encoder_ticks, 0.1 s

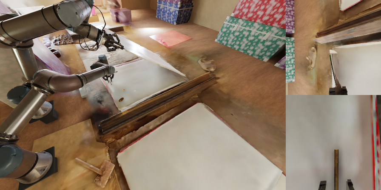R joints 127 -18 37 -108 -90 -52, 617 413 18, 0 0 -100, -100 0 0, 30. L joints 65 -65 53 50 73 78, 727 121 515, 81 -5 -58, -58 4 -82, 10. Camera 492 -586 845, 33 56 -76, 87 -50 1
3493,1839,2465,822,1022,1455,30,2793,1308,2647,2616,2882,2937,10

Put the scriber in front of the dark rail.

3492,1837,2468,819,1022,1454,30,2793,1308,2647,2616,2882,2937,0
